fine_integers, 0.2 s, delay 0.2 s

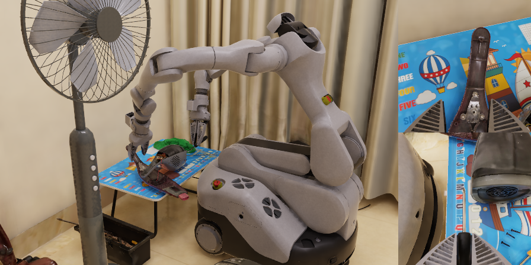R 476 -50 109, -17 40 -90, 99 7 -15, 16. L 595 244 112, 41 -25 -88, -22 -96 17, 59. Camera -689 1515 875, 56 -76 -34, -81 -59 0
47641,-5003,10900,-18841,-19677,-2447,1573,59473,24441,11153,28388,-2697,6517,5912

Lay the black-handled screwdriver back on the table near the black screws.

46793,-4538,7568,-15317,-21967,-3088,0,59473,24427,11164,28397,-2710,6524,5994
